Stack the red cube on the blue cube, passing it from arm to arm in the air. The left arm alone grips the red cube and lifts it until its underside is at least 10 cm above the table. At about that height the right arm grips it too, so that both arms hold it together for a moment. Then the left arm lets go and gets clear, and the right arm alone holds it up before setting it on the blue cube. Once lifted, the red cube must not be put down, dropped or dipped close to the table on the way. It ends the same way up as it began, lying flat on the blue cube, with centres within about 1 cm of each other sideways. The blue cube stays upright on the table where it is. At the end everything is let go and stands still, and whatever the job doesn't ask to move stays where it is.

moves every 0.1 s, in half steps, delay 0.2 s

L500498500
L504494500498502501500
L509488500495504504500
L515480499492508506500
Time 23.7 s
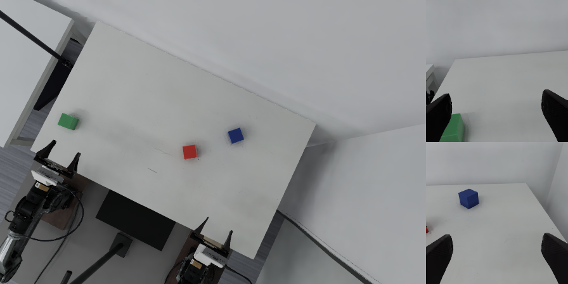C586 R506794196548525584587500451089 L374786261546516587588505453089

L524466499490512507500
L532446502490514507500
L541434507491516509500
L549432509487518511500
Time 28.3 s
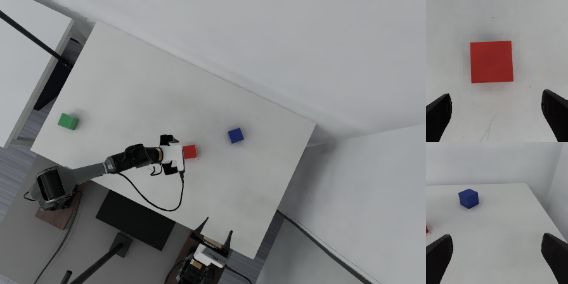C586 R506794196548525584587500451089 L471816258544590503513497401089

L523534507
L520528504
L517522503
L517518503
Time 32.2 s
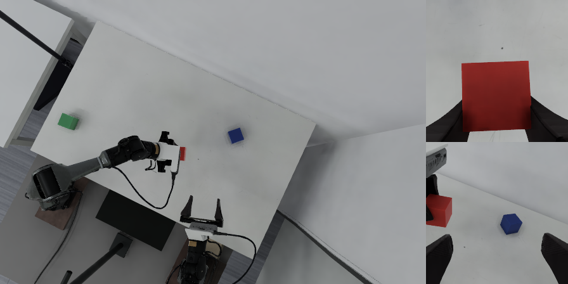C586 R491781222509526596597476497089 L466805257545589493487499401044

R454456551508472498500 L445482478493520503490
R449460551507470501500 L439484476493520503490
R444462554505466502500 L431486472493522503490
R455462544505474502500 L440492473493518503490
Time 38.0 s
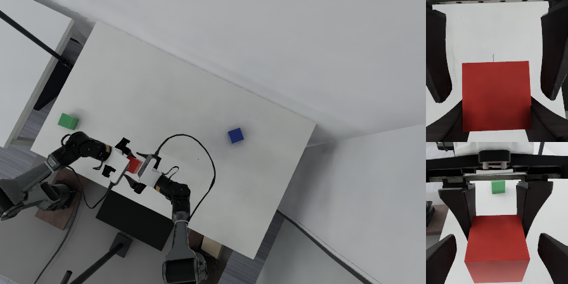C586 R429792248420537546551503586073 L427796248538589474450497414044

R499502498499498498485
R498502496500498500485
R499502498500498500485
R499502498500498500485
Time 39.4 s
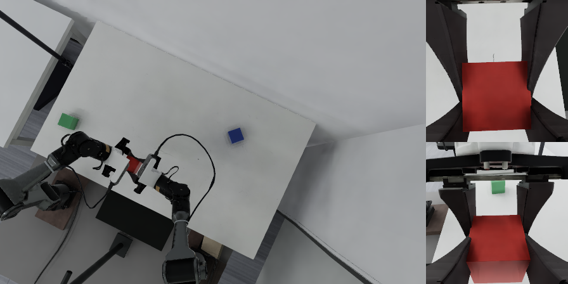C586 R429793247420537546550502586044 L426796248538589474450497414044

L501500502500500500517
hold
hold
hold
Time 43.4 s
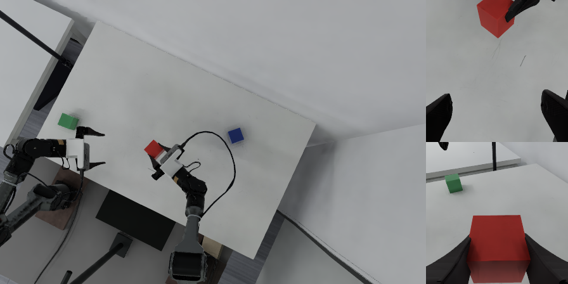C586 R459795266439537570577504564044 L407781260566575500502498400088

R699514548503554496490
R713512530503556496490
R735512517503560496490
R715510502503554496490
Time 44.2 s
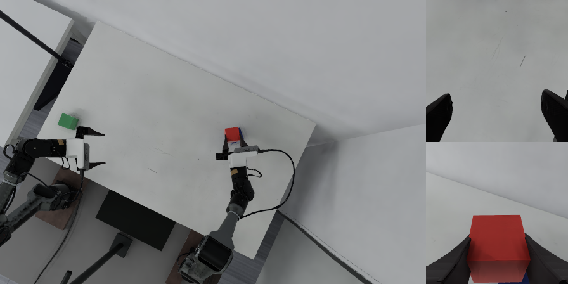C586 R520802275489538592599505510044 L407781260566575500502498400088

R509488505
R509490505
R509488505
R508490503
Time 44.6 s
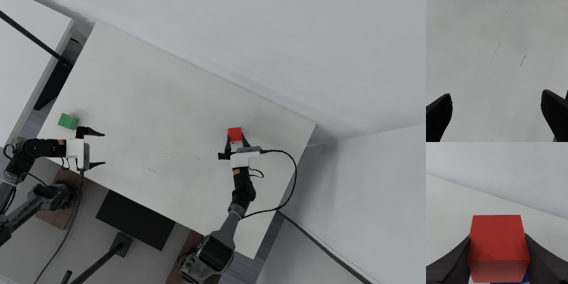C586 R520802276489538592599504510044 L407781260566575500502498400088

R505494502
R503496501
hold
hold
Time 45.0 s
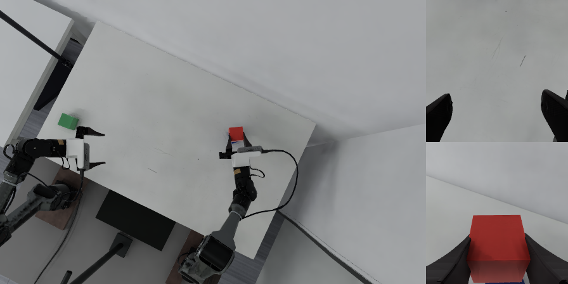C586 R521801276490537592599503510044 L407781260566575500502498400088

hold
hold
R500508500
R503516501
R504528503
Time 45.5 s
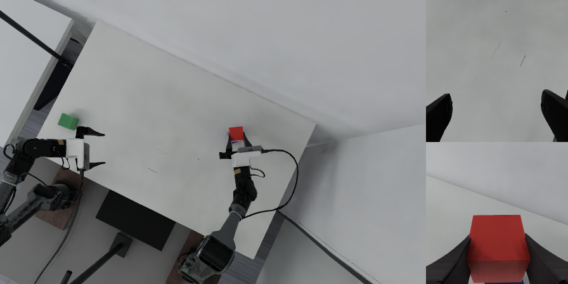C586 R521802276490537592599501511044 L407781260566575500502498400088

R502530504
R500526504
R499514503
R496512502
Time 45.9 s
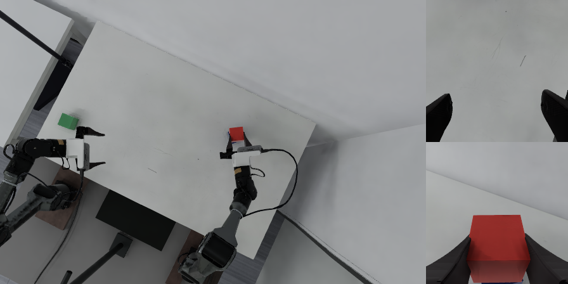C586 R522806276490538592599501510044 L407781260566575500502498400088

R496512500
R496514500
R495510498
R495512498
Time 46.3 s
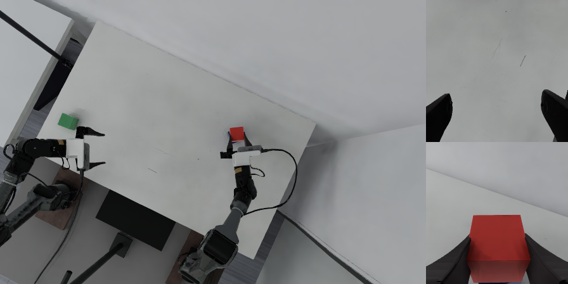C586 R522809277490538592599501510044 L407781260566575500502498400088

R495514498
R495512498
R492506497
R492502497
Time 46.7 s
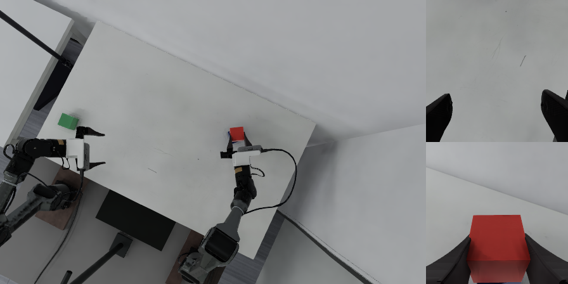C586 R523810277490538592599500510044 L407781260566575500502498400088

R492502497
R492502497
R492502497
R494502496
R495502498
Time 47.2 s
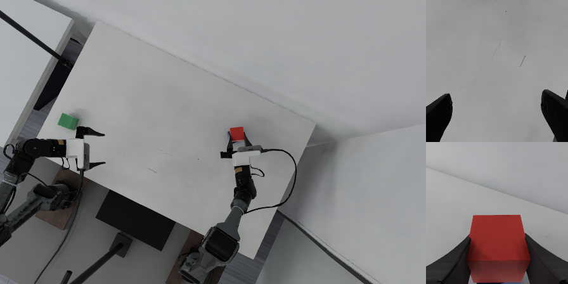C586 R522810277490537592599501510044 L407781260566575500502498400088

R496502497
hold
hold
hold
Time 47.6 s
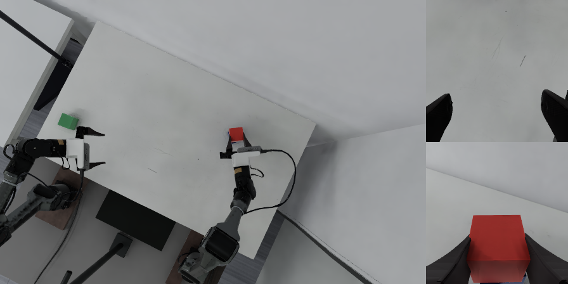C586 R522811277490537592599502510044 L407781260566575500502498400088

hold
R500500500500500500530
R500500500500500500530
R500500500500500500519
hold
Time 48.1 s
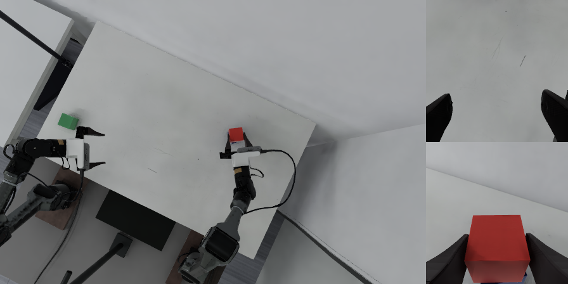C586 R522811276490537592599502510070 L407781260566575500502498400088

hold
hold
hold
R501486488500500500517
R503472479498500501517
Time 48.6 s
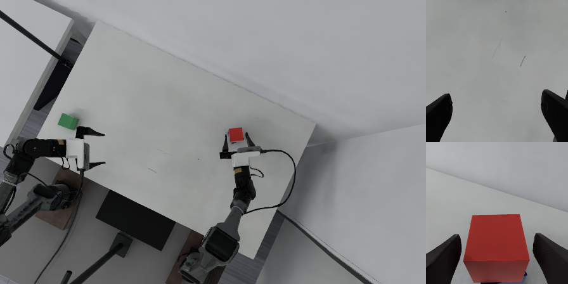C586 R522811276490537592599502510076 L407781260566575500502498400088

R507442454498500501508
R509416436
R510420433
R509434440495502498500
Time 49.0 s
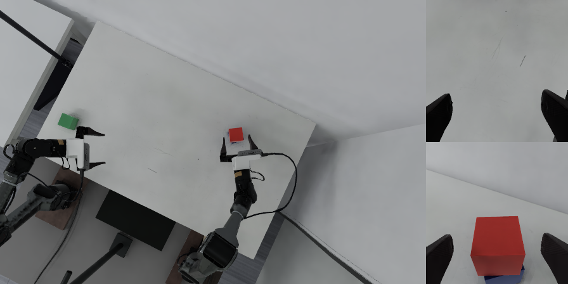C586 R522803271489536592599503511088 L407781260566575500502498400088

R507464463494502501500
R506488481494502501500
R507506492494504501500
R509510496496504500500
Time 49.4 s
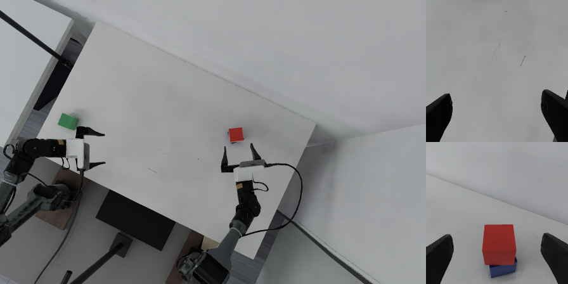C586 R522793264488537592599502512088 L407781260566575500502498400088

R512508497496506502500
R512508497496506500500
R510506497
R508506498
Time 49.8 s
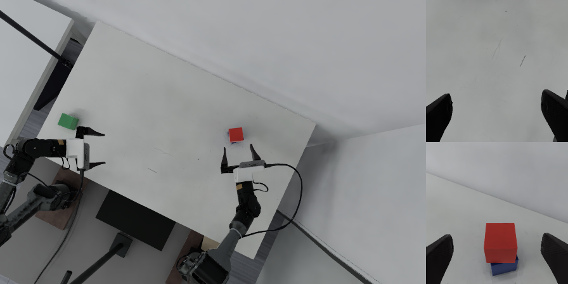C586 R523793264488537592599503512088 L407781260566575500502498400088

R504504500
hold
hold
hold
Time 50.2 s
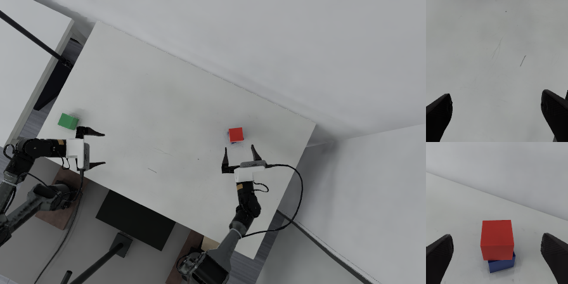C586 R523794263490539592599502510088 L407781260566575500502498400088

hold
hold
hold
hold
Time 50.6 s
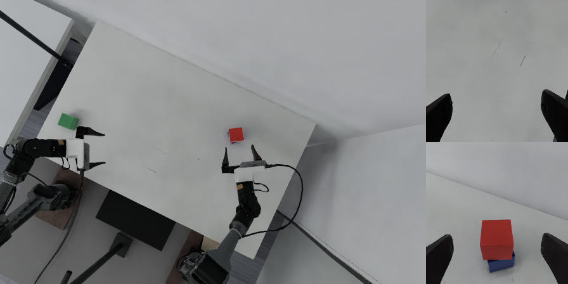C586 R523794263490539592599502510088 L407781260566575500502498400088

hold
hold
hold
hold
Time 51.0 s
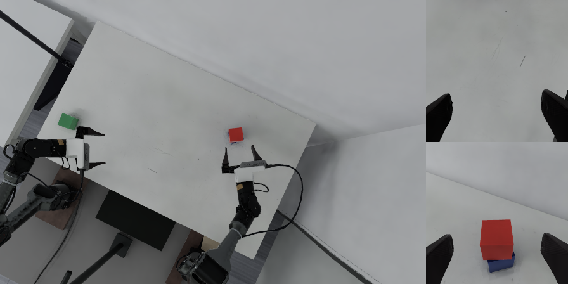C586 R523794263490539592599502510088 L407781260566575500502498400088

hold
hold
hold
hold
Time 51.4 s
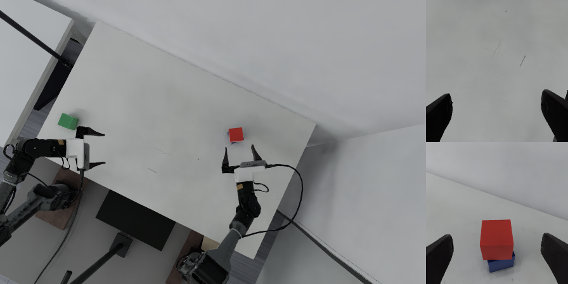C586 R523794263490539592599502510088 L407781260566575500502498400088

done
